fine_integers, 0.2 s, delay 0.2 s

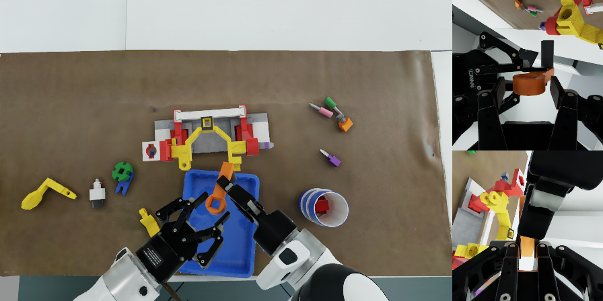R 450 6 339, 64 67 -37, 34 18 92, 19. L 406 26 356, 62 -70 -37, 60 72 -36, 60. Camera 459 2 858, 12 0 -99, -1 -100 0
45004,626,33902,10023,21182,15024,1867,40629,2584,35561,4569,19892,-8050,5993

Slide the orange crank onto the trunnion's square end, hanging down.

44992,630,33895,10021,21190,15012,5,40493,2793,35315,4497,19941,-8060,5986
